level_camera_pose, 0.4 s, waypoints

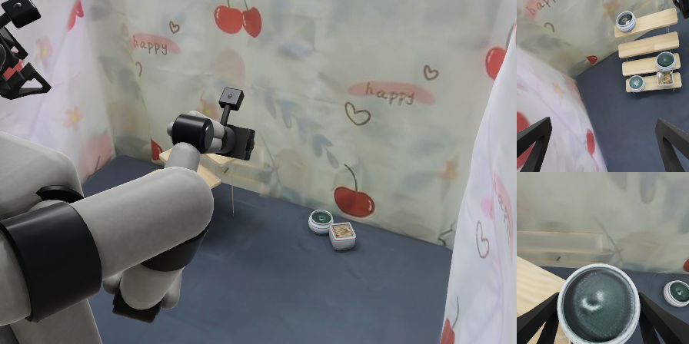R -46 558 894, 31 56 77, 93 -1 -37, 62. L -400 326 762, 34 65 68, 61 39 -69, 89. Camera 818, 0 58 81, 100 0 0
R489640473531556577593499463062 L400581441534565568561539431089

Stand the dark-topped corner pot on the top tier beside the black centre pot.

R472639481529557577593500464021 L400581441534565568561539431090
